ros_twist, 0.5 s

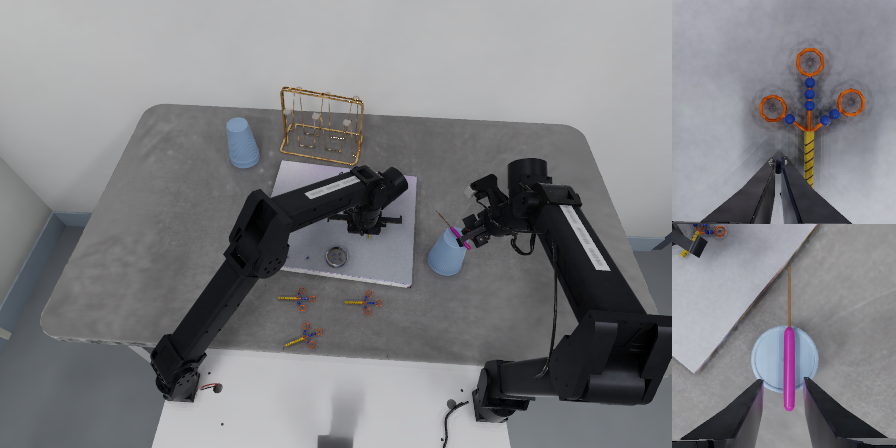R 310 -263 167, 38 26 -89, 55 -84 -1, 23. L 385 -45 28, 24 2 -97, 1 -100 -2, 3. Camera -166 2 853, 57 2 -82, 6 -100 2

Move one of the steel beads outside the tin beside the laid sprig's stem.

right_twist: {linear: {x: 0.000, y: 0.000, z: 0.000}, angular: {x: 0.00, y: 0.00, z: 0.00}}
right_gripper: {position: 0.024}
left_twist: {linear: {x: 0.001, y: -0.001, z: 0.000}, angular: {x: 0.00, y: 0.01, z: 0.00}}
left_gripper: {position: 0.018}
